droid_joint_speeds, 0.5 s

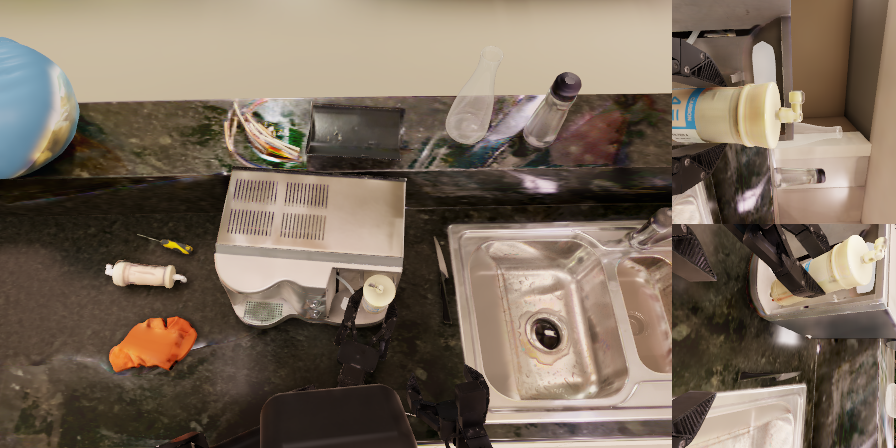R joints 58 -11 -3 -143 -8 23 2, 268 -223 131, 80 13 -58, 14 -99 -1, 103. L joints -13 12 -70 -72 5 -29 48, 415 -107 169, 93 -34 11, -34 -94 -4, 56. Camera 37 -3 1291, 44 -2 -90, -2 -100 1

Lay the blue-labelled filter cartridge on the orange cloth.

[0.00, 0.00, 0.00, 0.00, 0.00, 0.00, 0.00, 0.00, 0.11, 0.08, -0.06, -0.22, -0.11, 0.11, 0.12, 0.66]
